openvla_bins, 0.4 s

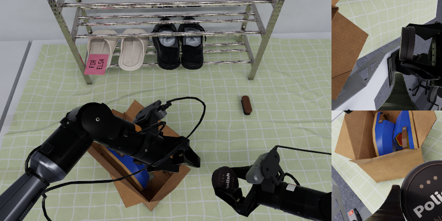R 145 165 594, -73 -4 68, 63 -42 66, 70. L 39 110 528, 74 43 52, 66 -33 -67, 54. Camera 777, 0 -54 -84

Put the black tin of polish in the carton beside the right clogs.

120 124 122 135 116 122 74 128 128 128 128 128 128 137
